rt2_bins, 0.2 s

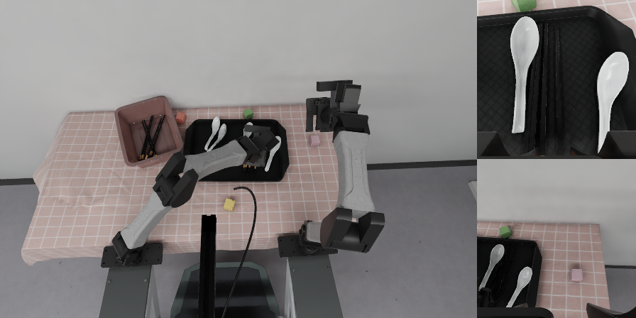R 336 -344 261, 73 1 -68, 2 -100 1, 73. L 333 -142 27, 56 -13 -82, -20 -98 2, 37. Camera -171 -49 979, 48 -3 -88, -6 -100 0

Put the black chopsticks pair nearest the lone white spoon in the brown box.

0 128 128 128 128 128 128 5 128 128 126 129 129 128 122
